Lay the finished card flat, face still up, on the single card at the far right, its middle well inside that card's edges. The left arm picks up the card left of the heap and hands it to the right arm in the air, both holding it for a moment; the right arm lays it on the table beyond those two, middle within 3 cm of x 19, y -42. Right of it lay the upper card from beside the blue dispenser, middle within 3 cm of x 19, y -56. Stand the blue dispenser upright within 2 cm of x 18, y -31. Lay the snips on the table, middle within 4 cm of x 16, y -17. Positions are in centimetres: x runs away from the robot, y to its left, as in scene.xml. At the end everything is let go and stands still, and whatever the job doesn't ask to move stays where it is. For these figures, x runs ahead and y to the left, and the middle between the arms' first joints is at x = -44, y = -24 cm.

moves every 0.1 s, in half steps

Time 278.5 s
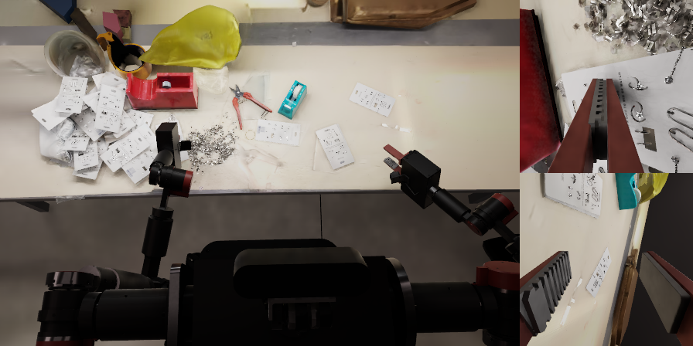C573 R589772348450542575476409535047e676724243 L437794367499577564502564423000e434762253

L522512434
L521514432e504504438
L523512431e502502437
L524512433
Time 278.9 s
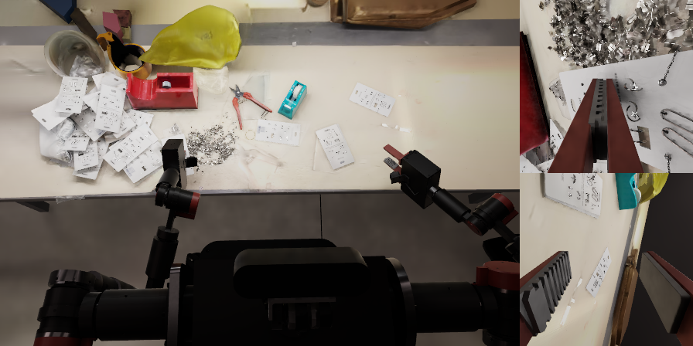C573 R589772348450542575476409535047e676724243 L442795354499577564502564424000e437763241

L521510432
L523510431
L500500500500500500500
L500500500
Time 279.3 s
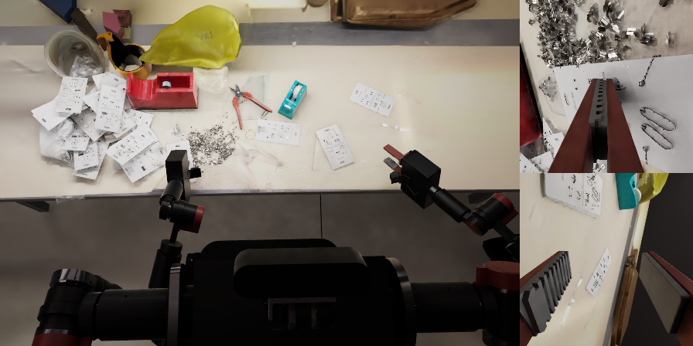C573 R589772348450542575476409535047e676724243 L444795348499577564502564423000e438762234

L500494506
L498502511
L496502512e496502512
hold
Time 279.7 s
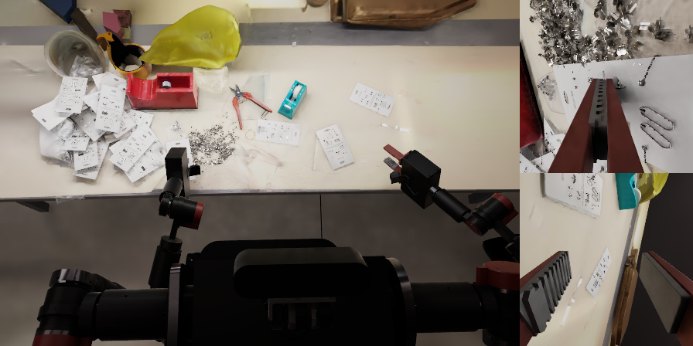C573 R589772348450542575476409535047e676724243 L444795350499577564502564423000e438762236

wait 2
L500506496497498499500
L502512493
L503508486
L506504476
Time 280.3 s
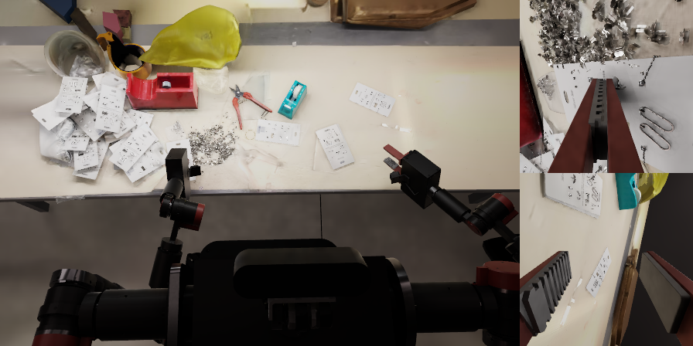C573 R589772348450542575476409535047e676724243 L444795348499577564503564423000e439762234

L508506465
L509506458
L511506455
L509504456
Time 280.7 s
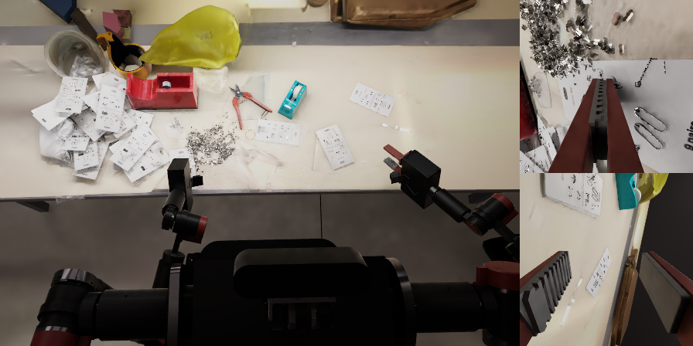C573 R589772348450542575476409535047e676724243 L446795341499577564503564423000e440761226

L509506456
L509506456
L509506462
L506504470
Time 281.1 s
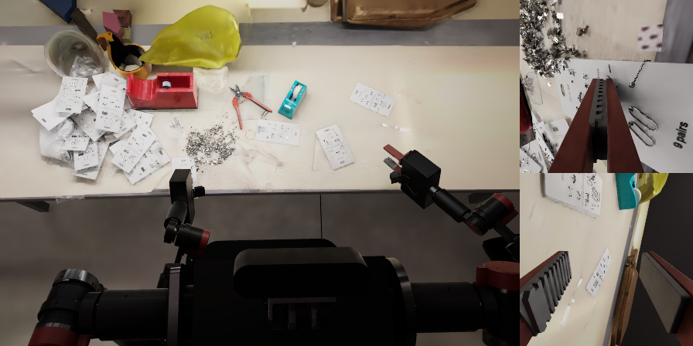C573 R589772348450542575476409535047e676724243 L448796333499577564503564423000e440759218

L502490484
L500472496500496500500
L497460486523478504500
L494454472542462508500e529440386
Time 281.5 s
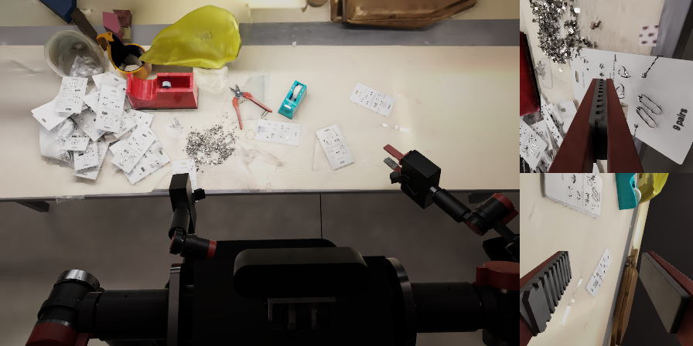C573 R589772348450542575476409535047e676724243 L447790330490570571511571431000e443755210

L497468454547472510514e498434377
L494474457549482509510
L500490468529494508506
L502500471531514509524
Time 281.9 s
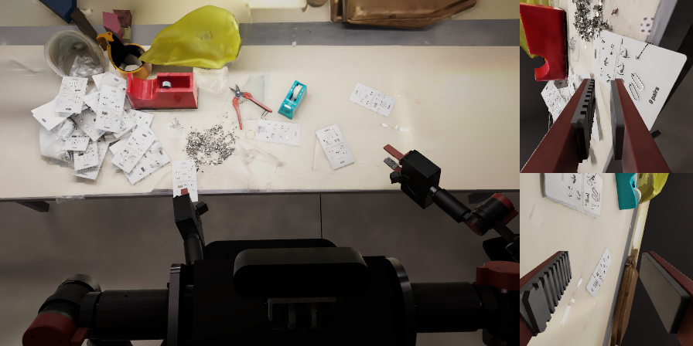C573 R589772348450542575476409535047e676724243 L446786322478546586516589457015e437746193

L498504467546526508525
L500510468537526512526
L502504482523518510514
L500500494510508505500
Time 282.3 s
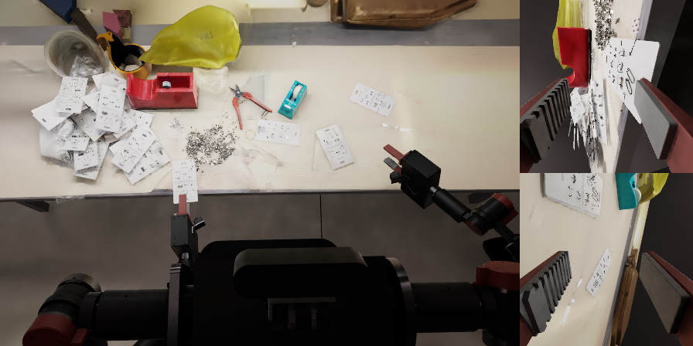C573 R589772348450542575476409535047e676724243 L446788317489525596506597475045e412749192

hold
hold
hold
L499514503
L496530506501500502500
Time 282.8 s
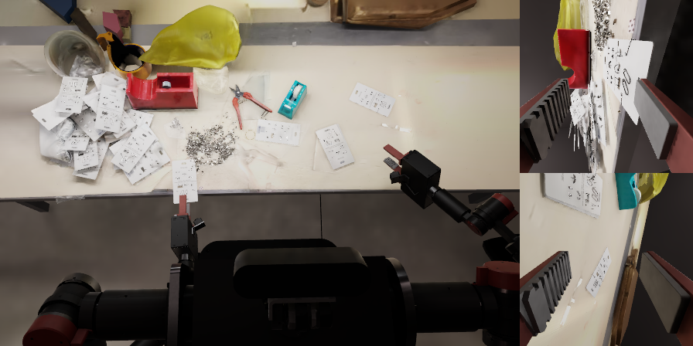C573 R589772348450542575476409535047e676724243 L446790317490525596506597476045e411750194

L493538520500502504496
L491542533
L493528537501500502492
L496512534501500502494
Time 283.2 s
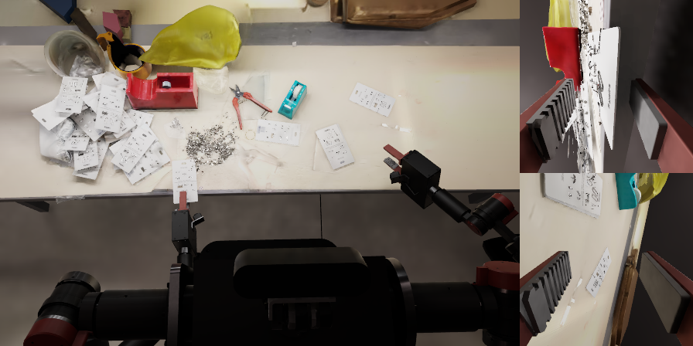C573 R589772348450542575476409535047e676724243 L444797323490524596504597476037e410753200

L499498520500500500489
L500488506500500500492
L501482502500500500487
L500480500500500500490
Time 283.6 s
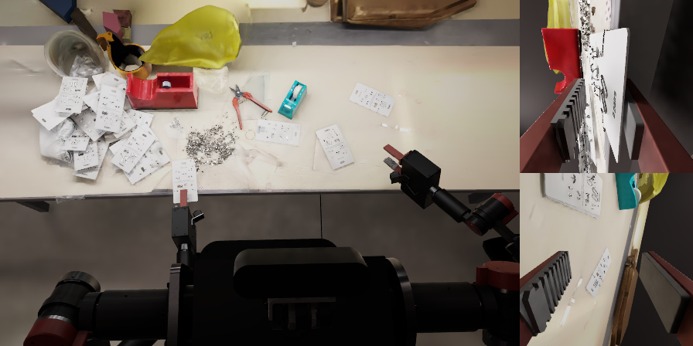C573 R589772348450542575476409535047e676724243 L444795324490525596503597475021e411753200

L498480501500500500486
L499480503502500499490
L501482502500500500488
L502484499500500500492
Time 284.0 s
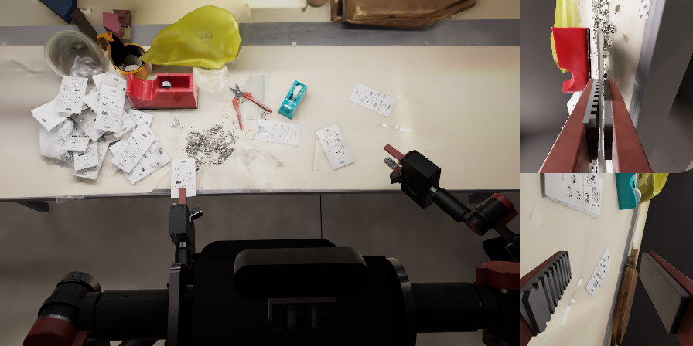C573 R589772348450542575476409535047e676724243 L444790325490524596503597476003e411753198

L502492499
hold
L500486500
L500470500
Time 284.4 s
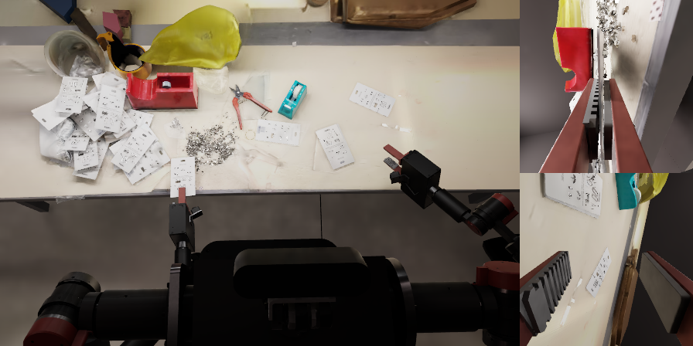C573 R589772348450542575476409535047e676724243 L444787325490524597503597476003e412752197

L500466500
L500466500
L499480498
L501496497
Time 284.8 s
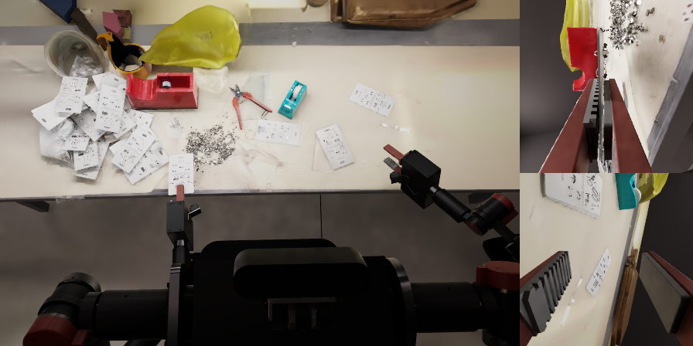C573 R589772348450542575476409535047e676724243 L444782325490524597504597476003e414751195

hold
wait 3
R485498501498500501500 L515496505497504499498
R470498501497500503500 L528492511497510497498
R437492498493498505500 L548486520495516493498
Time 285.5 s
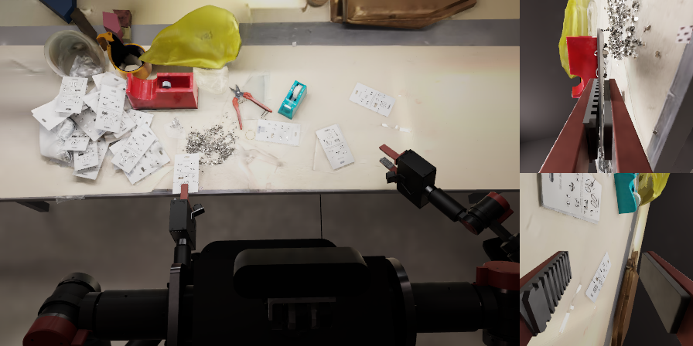C573 R584772347449544574477410537047e674728245 L448781326495526596503596474003e415751195

R412490500490496506500 L567482524493522492498
R397486501490494508500 L572480526495522491498
R393488500490496506500 L572480526494522490498
R391486501490496506500 L573480528492522490498
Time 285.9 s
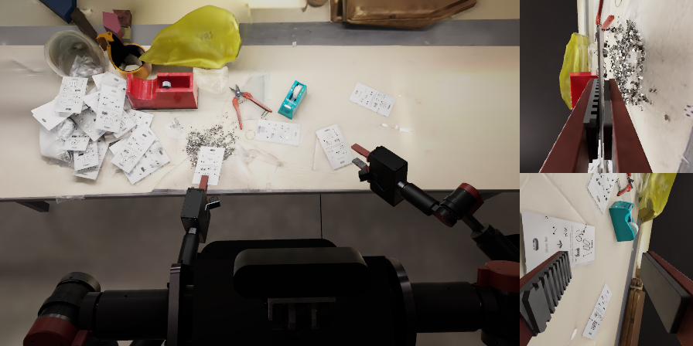C573 R563770347445547569479413544047e662741254 L464777332513531594503595468003e421753199

R391486501490494508500 L573478528491522488498
R393486500490494508500 L573478528494524490498
R392488499490496506500 L573478528494524490498
R392488499490496506500 L573478528493524492498
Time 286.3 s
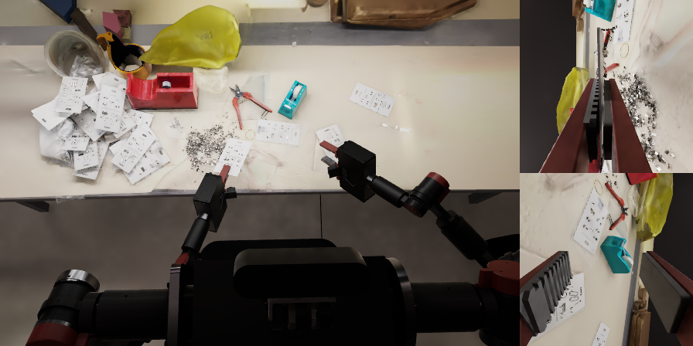C573 R541767348441549564482415550047e644752266 L479773337531534589504593463003e418760213

R392486499490496506500 L573478528493524492498
R395486500490496506500 L572478526493522492498
R399486498490494508500 L572478526493522492498
R426490498493496505500 L555482522495518493498
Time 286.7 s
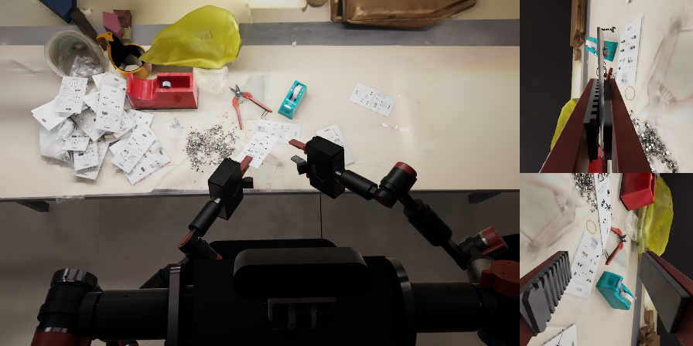C573 R520765347436551558485418555047e627757276 L494768343547537580503590457003e415765231

R452494499494498502500e451508512 L539486517498514494498
R478498500 L518494508499506498498e510502515
R494498500 L503496503e515500494
hold
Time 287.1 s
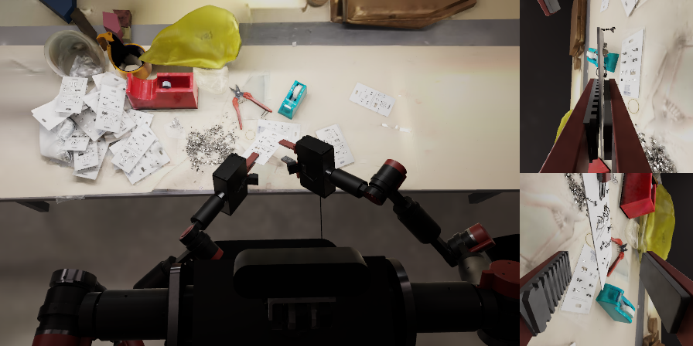C573 R515765347435552556485419557047e621758277 L497767344551537578501590456003e415765236

hold
hold
R499504503506502504500
R497510503512504508500
R494522507518506512492
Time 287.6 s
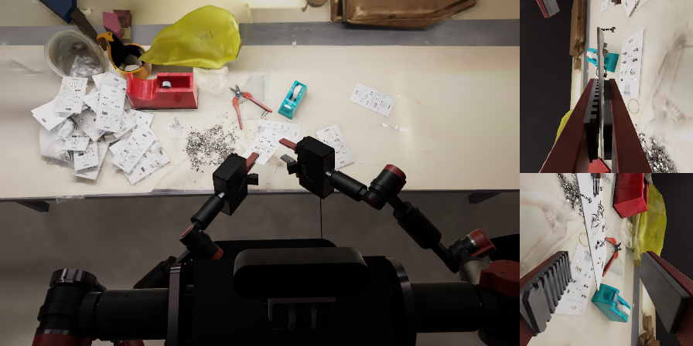C573 R515765348434545561491415552045e622759273 L497767344551537578501590456003e415765236

R492530512524510519492
R485528517518508512488
R477522519506502504491
R478514521503500501491
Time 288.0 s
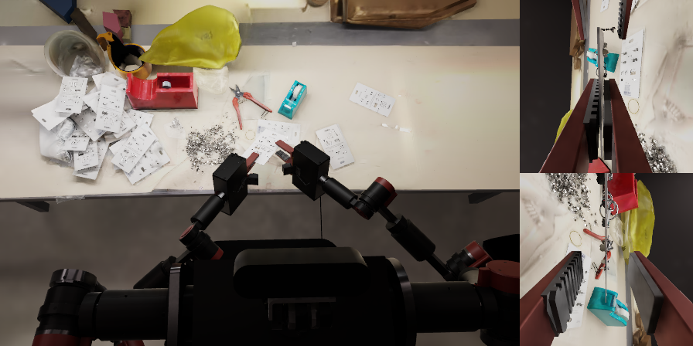C573 R512771352435534568498410543030e621761265 L497767344551537578501590456003e415765236

R483508517500500500495
R490504508500500500471
R497500503500500500473
R500500500500500500483
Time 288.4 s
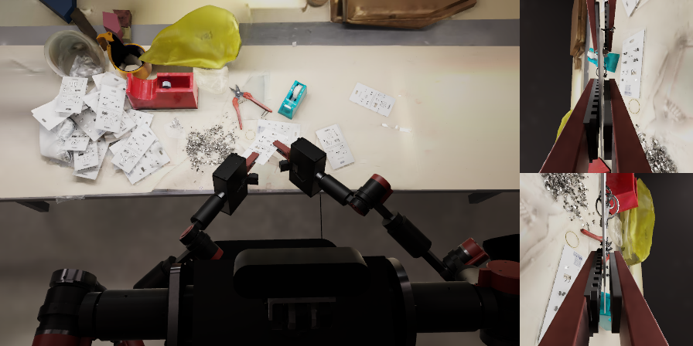C573 R511772354435534568498410543004e619761267 L497767344551537578502590457003e415765236

R500500500500500500495
hold
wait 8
L500500500500500500524
L500500500500500500524
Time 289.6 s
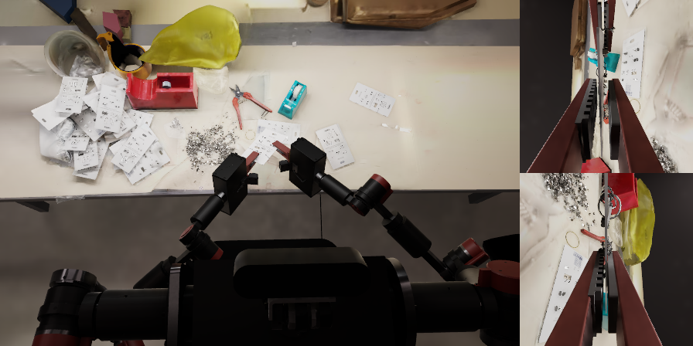C573 R511772354435534568498410543002e619761267 L497767344551537578502590457014e415765236

L500500500500500500518
L500500500500500500506
hold
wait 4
L495496493
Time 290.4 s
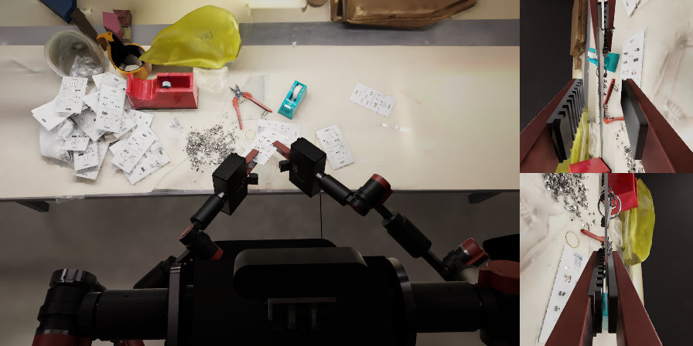C573 R511772354435534568498410543002e619761267 L497767344551537578502590457026e415765235

L490492485
R512502508498498494498 L481482467500500500509
R525504516498498488498 L471474453500500500509
R520502512499500492498e513492517 L482486470e489496472
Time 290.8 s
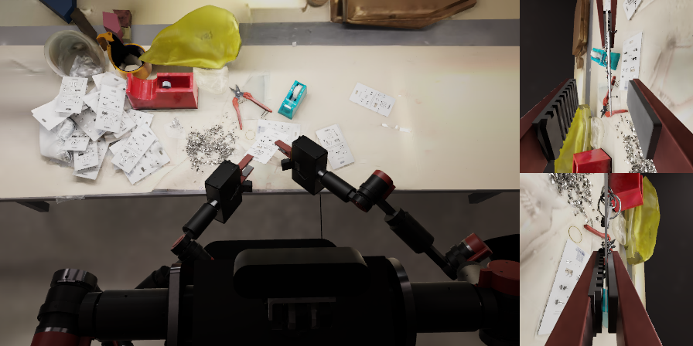C573 R513772355435538566494411545002e622759271 L493763337551536578502590457034e413764230

R544506526495496482498 L483482472e497496471
R575514544492494467498 L475464463
R595514564494494462498 L479470467
R598514570495492464498 L488484479
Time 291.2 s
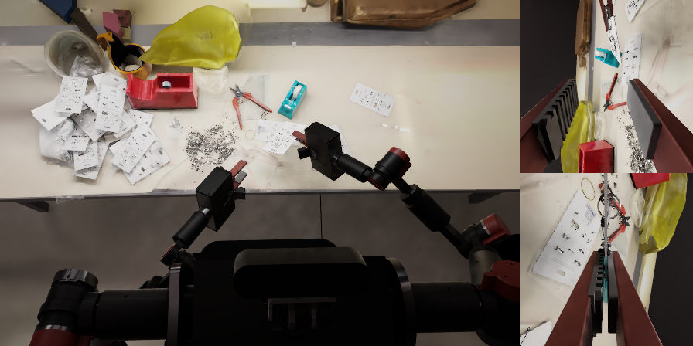C573 R528775365442554561472417548002e630752283 L489757331551536578502590457034e412763224

R596514581501494470498 L494494490e519496476
R585514587507494478498 Le526496477
R577516595512494487498
R573512600515496490498
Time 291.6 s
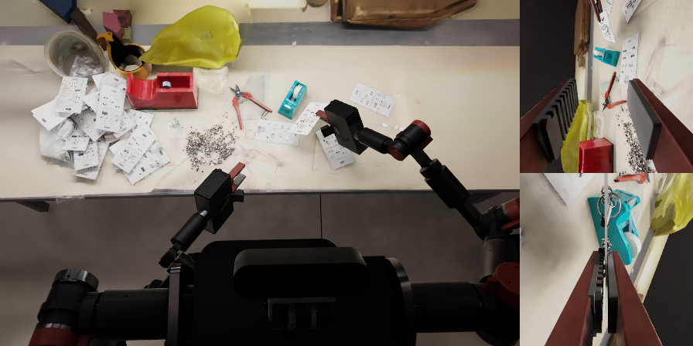C573 R545779384448559562457419541002e638743292 L488757330551537578501590456034e414763220

R571514601516496492498
R569512600517496494498 Le519498488
R548526580511498496498 Le522496485
R523540560507498497498e464514507
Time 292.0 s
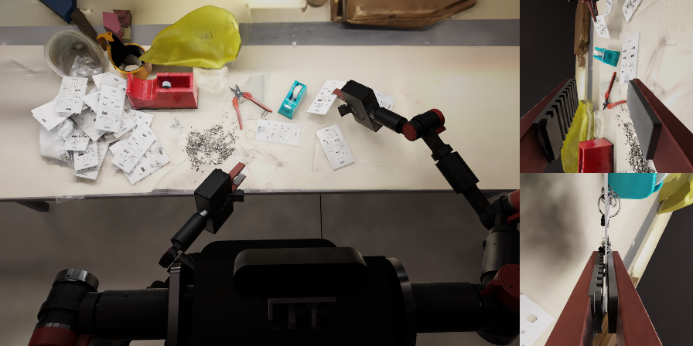C573 R558784403450555567451418531002e639739296 L488757330551537578501590456034e416762219

R505538530e460526496
R495532508
R494518502500500500514
R498508501500500500512 Le519496488
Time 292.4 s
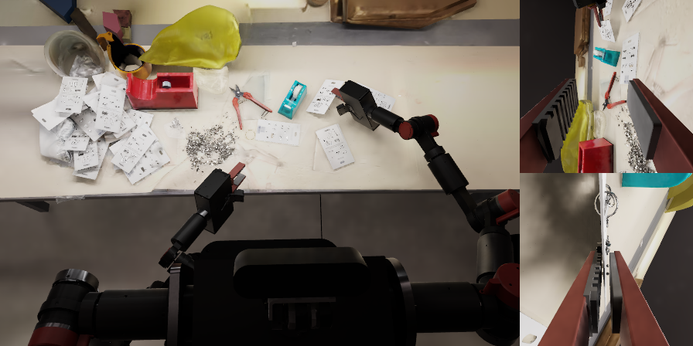C573 R558789405450554567451418530010e634742295 L488757330551537578501590457034e417762218

R498506501500500500523 Le523496487
R498506501500500500514e489510494
R497504499500500500521e489510494
R497504499498500501514
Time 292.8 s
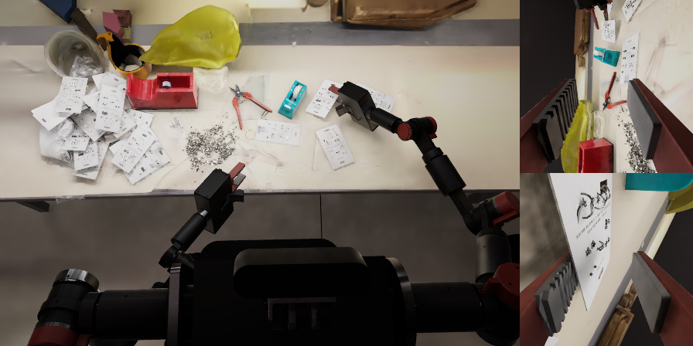C573 R558790405449555567451418530039e633744295 L488757330551537578501590456034e419762217

R500502500500500500507
Le509498496
Le509498496
hold
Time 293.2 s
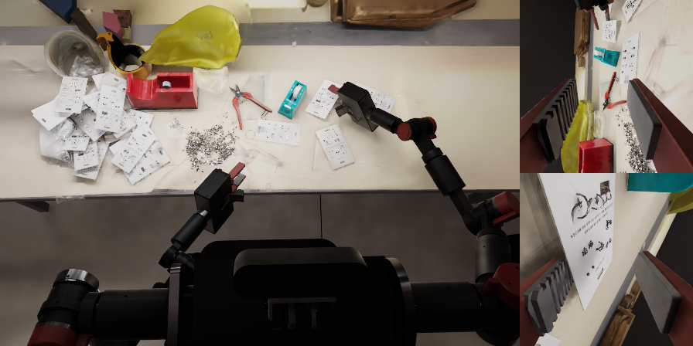C573 R558791405450555567451418530042e632744295 L488757330551537578501590456034e420762216

hold
hold
R510500494
R522500485
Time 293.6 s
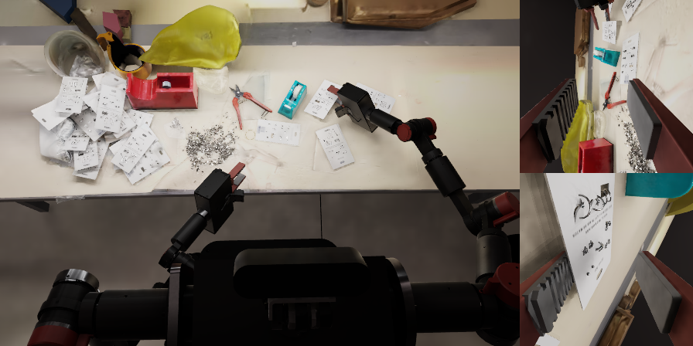C573 R558790404449554567451418529042e634744294 L488757330551537578501590456034e420762216

R535484480
R542464475
R546440474
R546424474
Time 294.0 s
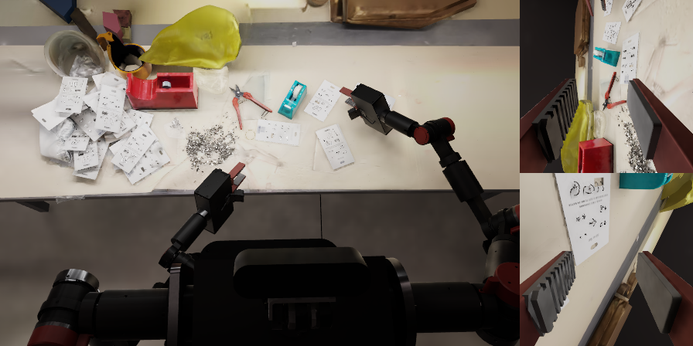C573 R566781399449554566451418529042e643742290 L488757330551537578501590456034e420762216

R536442482
R524462491
R511482496
R504496499
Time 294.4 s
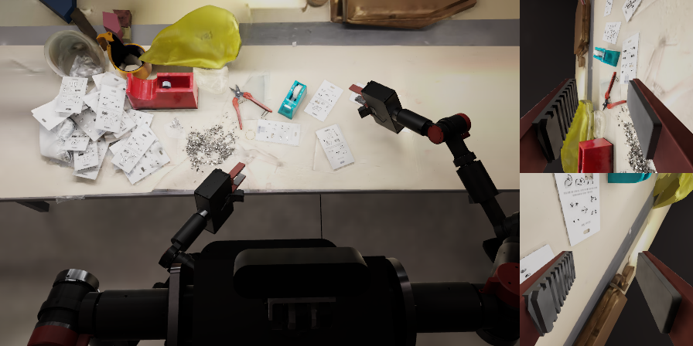C573 R570774397449554567451418529042e648740288 L488757330551537578501590456034e420762216

hold
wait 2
L489504504497502503500
L476508509494504507500
L446518521486506514492
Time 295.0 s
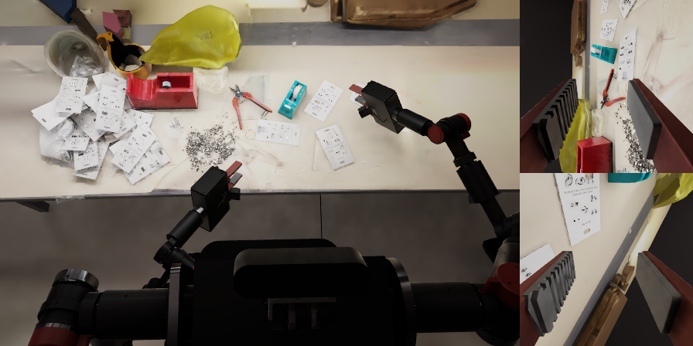C573 R570774397449554567450418529042e648739288 L484759332551542575498588453032e416763222

L423526529480508521492
L407528536478512526488
L399530539477512528491
L394532541477512528488
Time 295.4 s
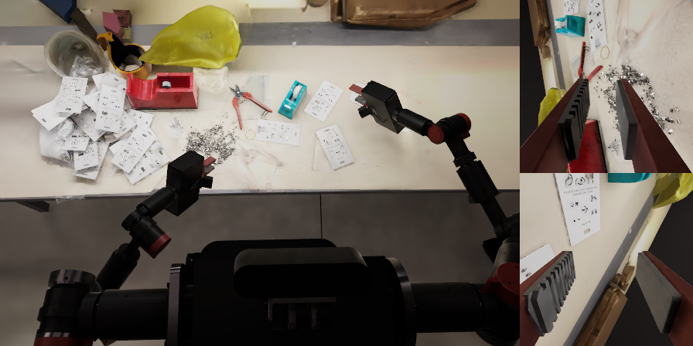C573 R570774397449554567450418529042e648739288 L465766339547563562478576439016e399762246

L394534541475512529492
L394534541475512529495
L394532541477512528500
L393536539475512529500
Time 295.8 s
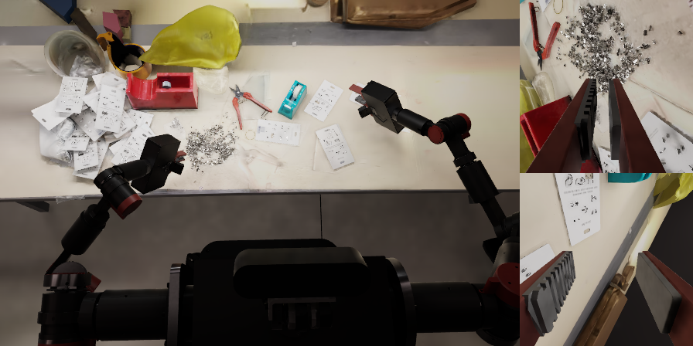C573 R570774397449554567450418529042e648739288 L443775347536582544457556429008e381751266

L395536538475512529500
L403532537478510526500
L410530534479508523500e465442554
L438520524485506517492e476458539
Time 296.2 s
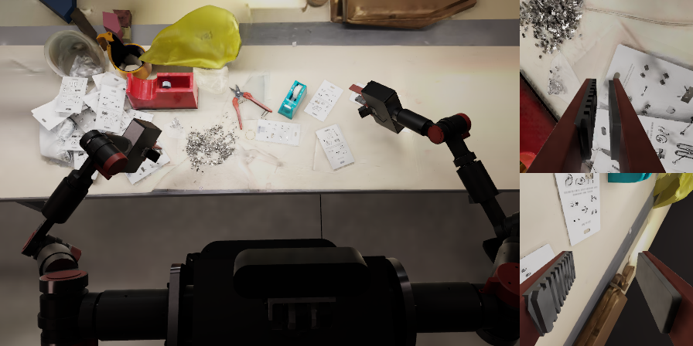C573 R570774397449554567450418529042e648739288 L424782354522594527443535426004e372740278

L461510515491504510492
L483504506
L496500501
hold
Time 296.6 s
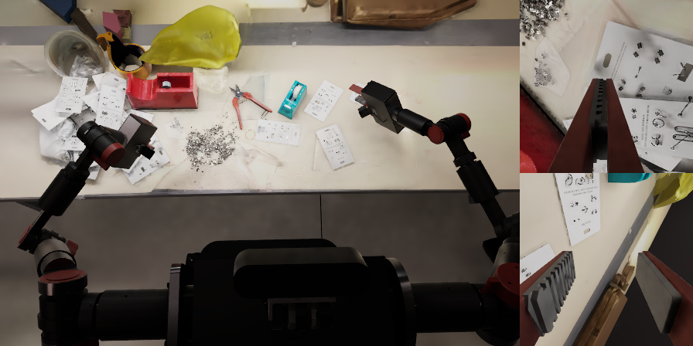C573 R570774397449554567450418529042e648739288 L420783355520595524441531425000e371738281

hold
L496510501
L494522502
L494534500
L494544500
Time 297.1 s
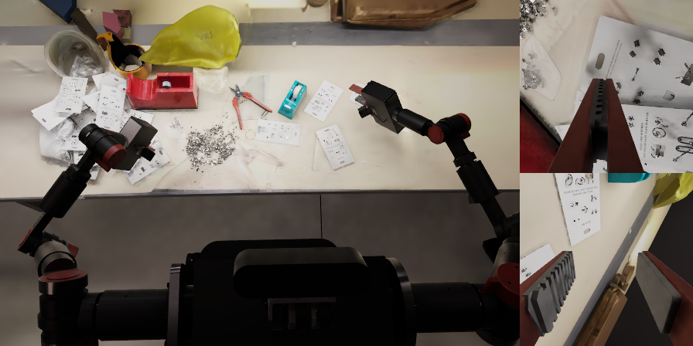C573 R570774397449554567450418529042e648739288 L419788355520595524441531425000e371739279

L496536500
L499526498
L493512498
L485504495500504500500
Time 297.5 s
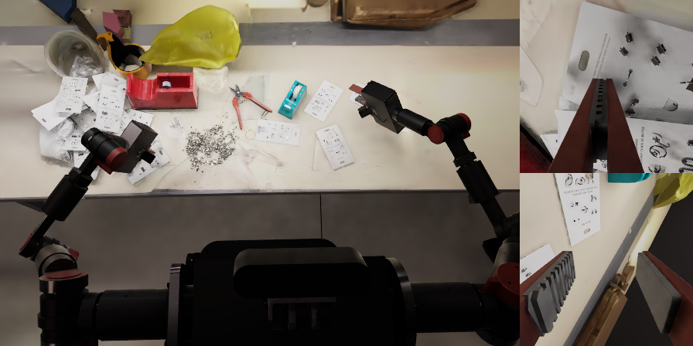C573 R570774397449554567450418529042e648739288 L418793355520595524441531426000e371740277

L483500494
L481500495500504500500
L481500495500506500500
L481500495500506500500
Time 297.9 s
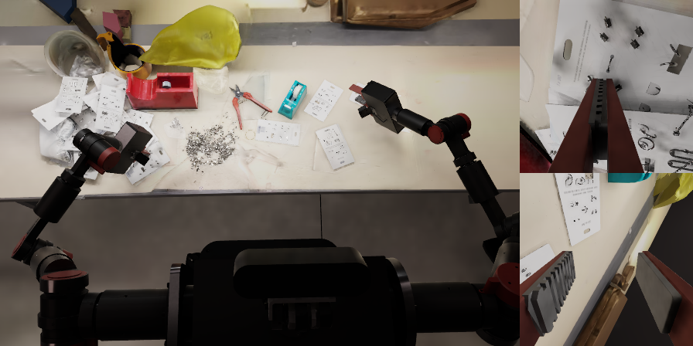C573 R570774397449554567450418529042e648739288 L414793354521595523438531428000e368738275

L481500495
L483500496500504500500
L490502497
hold
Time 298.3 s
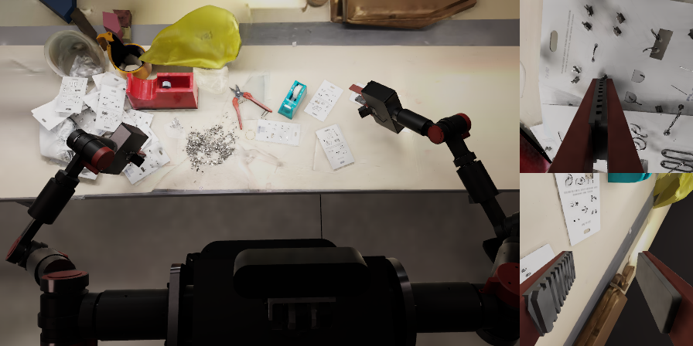C573 R570774397449554567450418529042e648739288 L412793353522595523436531430000e366737274

hold
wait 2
L492500495
L485500489500504500500
L480500486500506500500
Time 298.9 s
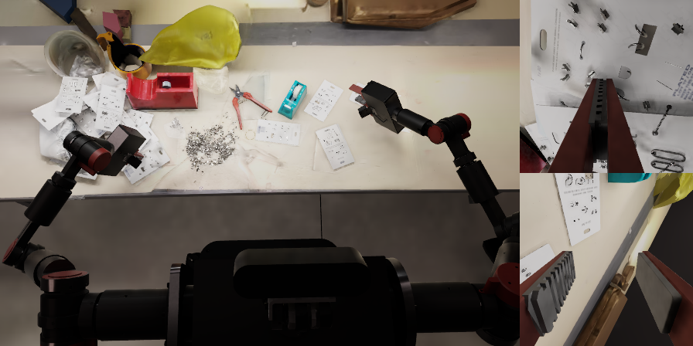C573 R570774397449554567450418529042e648739288 L409793352522595522435531431000e364737272

L477500485500506500500
L476498483500506500500
L476500481500506500500
L479500484500506500500
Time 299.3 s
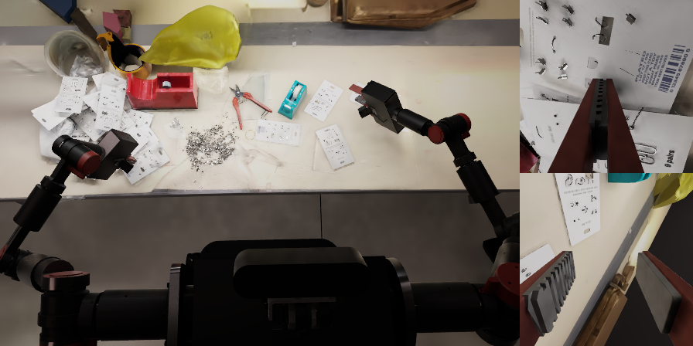C573 R570774397449554567450418529042e648739288 L405793348523595522432532434000e361735268

L482500486498506501500
L495486487
L506472489
L514446486500500500514
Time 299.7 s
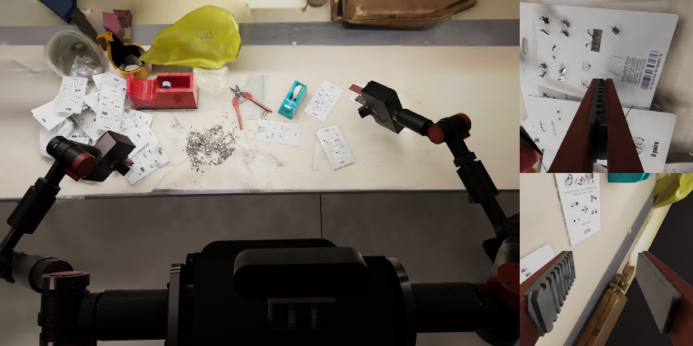C573 R570774397449554567450418529042e648739288 L405788346524595520430531435002e359732268

L516426485502500499514
L511438489502500499517
L508454493500500500507
L505478496
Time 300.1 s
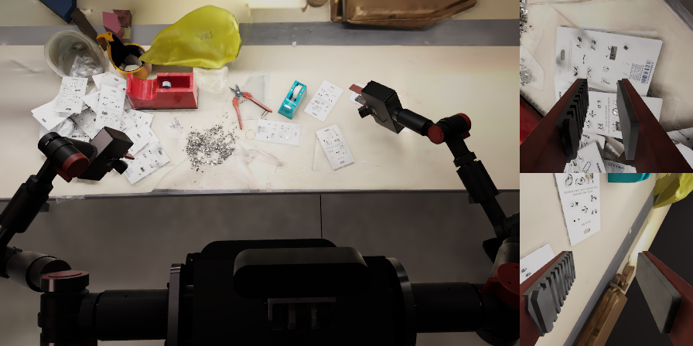C573 R570774397449554567450418529042e648739288 L407777343524595521430532436020e357729269

L502494499
hold
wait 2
L509502512502492499500
L517504521504484499500
